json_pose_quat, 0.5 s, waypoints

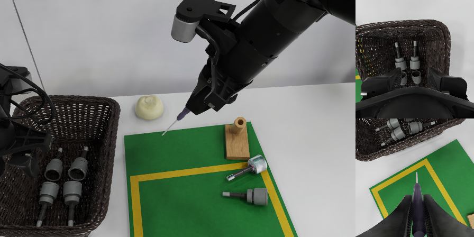R 366 -86 250, 17 50 -85, 89 -46 -10, 10. L 359 182 159, 12 -4 -99, 20 98 -1, 44. Camera 5 -9 583, 70 -10 -71, -14 -99 0
{"right": {"position": [0.366, -0.086, 0.250], "rotation": [0.181, -0.827, -0.489, -0.209], "gripper": 0.010}, "left": {"position": [0.359, 0.182, 0.159], "rotation": [0.061, 0.101, 0.993, -0.013], "gripper": 0.044}}

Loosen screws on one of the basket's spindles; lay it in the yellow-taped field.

{"right": {"position": [0.403, -0.063, 0.255], "rotation": [0.145, -0.836, -0.458, -0.266], "gripper": 0.000}, "left": {"position": [0.355, 0.195, 0.163], "rotation": [0.068, 0.068, 0.995, -0.009]}}
